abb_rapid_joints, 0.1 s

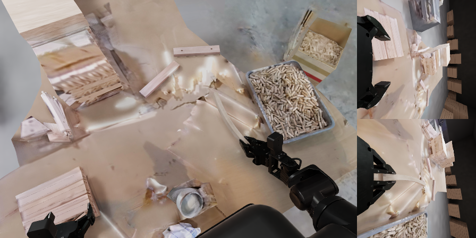R joints 49 -14 -15 -125 -23 24 12, 304 -319 84, 82 15 -55, 8 -99 -14, 19. L joints 23 8 24 -151 -18 71 -54, 363 331 247, 78 -21 -59, -26 -97 0, 107. Camera 206 42 1015, 31 -17 -93, -47 -88 0
T_ROB_R: MoveAbsJ [48.7,-13.8,-15.2,-125.0,-22.5,23.6,11.8], vmax, fine, tool0;
T_ROB_R: g_MoveTo 18.7;
T_ROB_L: MoveAbsJ [23.2,8.4,23.8,-151.1,-17.9,71.2,-54.0], vmax, fine, tool0;
T_ROB_L: g_MoveTo 107.4;

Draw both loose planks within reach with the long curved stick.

T_ROB_R: MoveAbsJ [37.1,-14.3,-19.5,-134.7,-38.5,48.7,1.4], vmax, fine, tool0;
T_ROB_R: g_MoveTo 0.0;
